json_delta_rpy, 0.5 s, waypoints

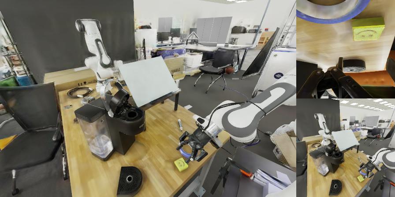R 374 27 73, 32 67 -67, -89 46 4, 72. Camera 243 395 617, 59 -63 -51, -74 -67 -3

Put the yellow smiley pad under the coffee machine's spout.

{"arm": {"position": {"x": -13.4, "y": -9.4, "z": 9.9}, "rotation": {"roll": -0.8, "pitch": -1.9, "yaw": 4.2}, "grip": 0.83}}
